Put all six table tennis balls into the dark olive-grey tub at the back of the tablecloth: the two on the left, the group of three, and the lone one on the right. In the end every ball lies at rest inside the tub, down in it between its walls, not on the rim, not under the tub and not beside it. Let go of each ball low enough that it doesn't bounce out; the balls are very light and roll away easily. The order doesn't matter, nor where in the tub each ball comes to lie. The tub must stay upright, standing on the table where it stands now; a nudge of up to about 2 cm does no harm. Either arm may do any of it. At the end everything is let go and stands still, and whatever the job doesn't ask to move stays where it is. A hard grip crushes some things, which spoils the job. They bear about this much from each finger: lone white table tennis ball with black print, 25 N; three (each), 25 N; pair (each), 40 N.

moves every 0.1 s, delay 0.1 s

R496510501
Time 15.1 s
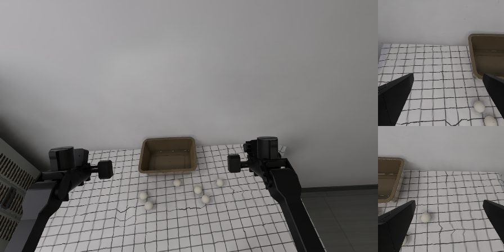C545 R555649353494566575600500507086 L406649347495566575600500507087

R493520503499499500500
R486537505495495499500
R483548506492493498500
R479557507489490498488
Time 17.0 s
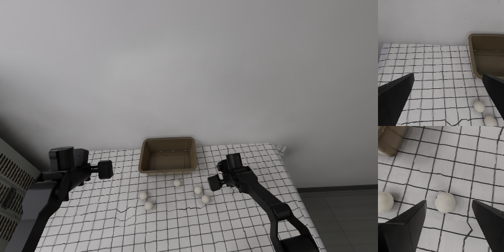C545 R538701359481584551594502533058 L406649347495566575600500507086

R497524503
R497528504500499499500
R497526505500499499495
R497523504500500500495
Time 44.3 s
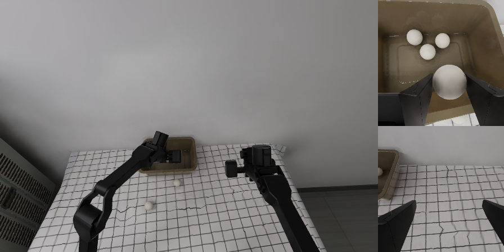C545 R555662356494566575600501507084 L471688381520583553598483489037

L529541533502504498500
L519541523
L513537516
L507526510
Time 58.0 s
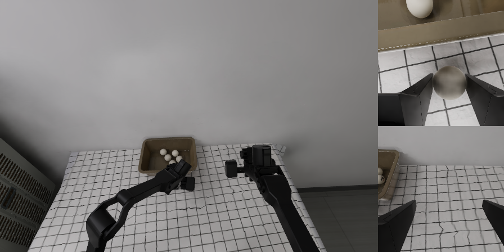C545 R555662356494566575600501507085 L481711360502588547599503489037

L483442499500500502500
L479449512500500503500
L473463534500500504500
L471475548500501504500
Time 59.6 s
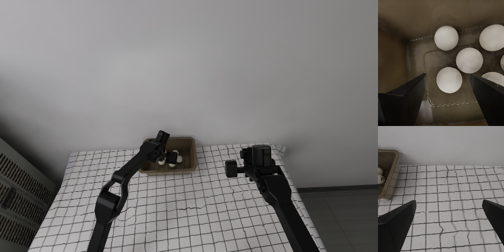C545 R555662356494566575600501507085 L458707394496589545599511489053

hold
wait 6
L498491496
L496481493
L487469482
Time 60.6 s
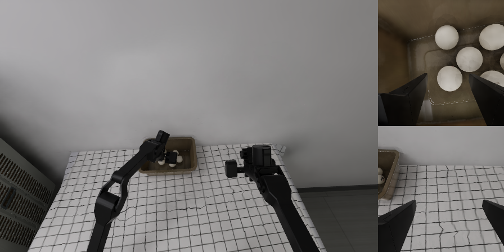C545 R555662356494566575600501507085 L458705393496589545599511489052

L478462473501500499500
L469462466507498498500
L465465463512495496500
L463468462516493495518
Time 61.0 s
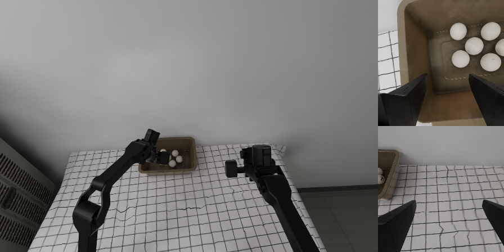C545 R555662356494566575600501507085 L449691382497586550599509491052

L461469461517493495518
L461471462516493495520
L461472462516493495510
L466475467511495496509
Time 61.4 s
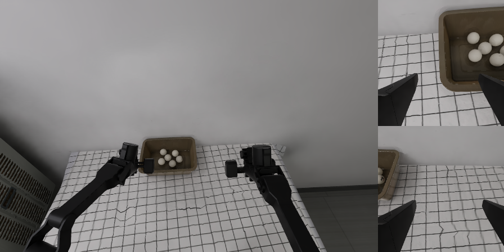C545 R555662356494566575600501507085 L434678366496573569600504502080

L471480471507497498500
L481486479503499499500
L487492486
L494496493
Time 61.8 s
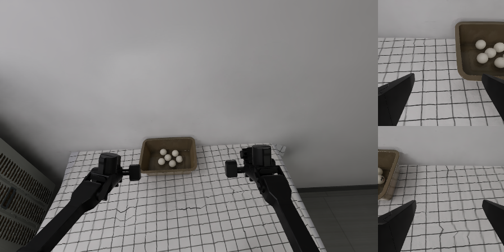C545 R555662356494566575600501507085 L424670356494566575600501507085

L498499498
hold
hold
hold
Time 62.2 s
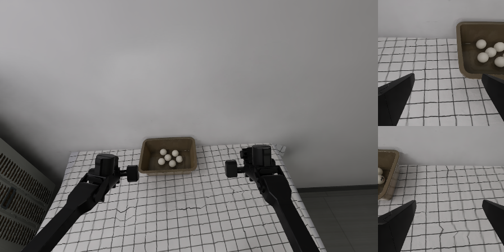C545 R555662356494566575600501507085 L423669355495566575600501507085

hold
hold
hold
hold
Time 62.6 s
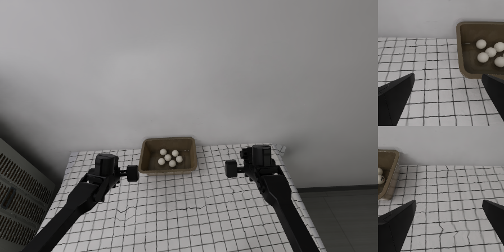C545 R555662356494566575600501507085 L423669355495566575600501507085

hold
hold
hold
hold
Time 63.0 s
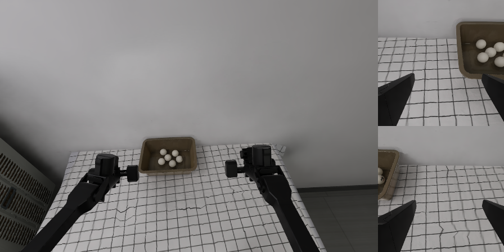C545 R555662356494566575600501507085 L423669355495566575600501506085

hold
hold
hold
hold
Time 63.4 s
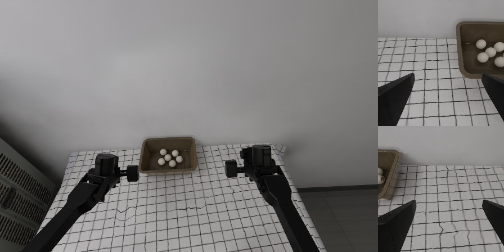C545 R555662356494566575600501507085 L423669355495566575600501506085

done
